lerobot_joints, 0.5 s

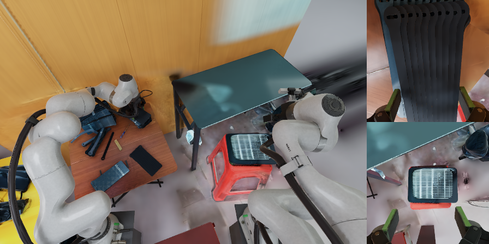R joints -4 -63 -8 -161 -2 126 -6, 347 -446 389, 47 2 -88, -1 -100 -2, 91. L joints 26 49 -44 -96 43 128 -84, 673 257 58, 4 1 -100, 77 -63 2, 91. Camera -152 -7 1140, 57 -3 -82, -6 -100 -1
{"right_j1.pos": -3.9, "right_j2.pos": -62.5, "right_j3.pos": -8.3, "right_j4.pos": -160.5, "right_j5.pos": -2.2, "right_j6.pos": 125.6, "right_j7.pos": -6.1, "right_grip.pos": 100, "left_j1.pos": 26.1, "left_j2.pos": 48.9, "left_j3.pos": -44.1, "left_j4.pos": -95.5, "left_j5.pos": 43.3, "left_j6.pos": 128.5, "left_j7.pos": -84.2, "left_grip.pos": 100}

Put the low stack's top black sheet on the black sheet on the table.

{"right_j1.pos": -3.9, "right_j2.pos": -62.5, "right_j3.pos": -8.3, "right_j4.pos": -160.5, "right_j5.pos": -2.2, "right_j6.pos": 125.6, "right_j7.pos": -6.1, "right_grip.pos": 100, "left_j1.pos": 26.8, "left_j2.pos": 49.1, "left_j3.pos": -43.9, "left_j4.pos": -95.9, "left_j5.pos": 43.3, "left_j6.pos": 128.6, "left_j7.pos": -84.5, "left_grip.pos": 100}
